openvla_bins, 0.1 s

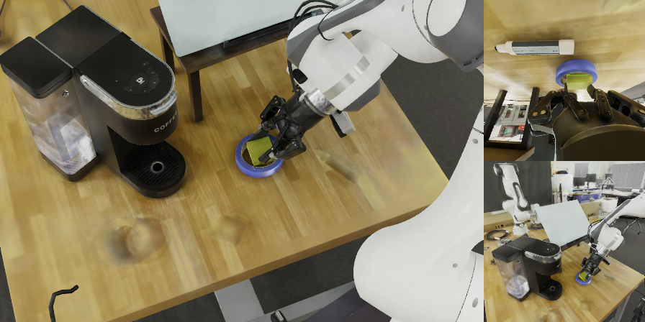R 39 -27 1374, -65 57 50, 29 80 -53, 52. Camera 1176, 0 -55 -84

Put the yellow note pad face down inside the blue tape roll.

128 128 128 128 128 128 33
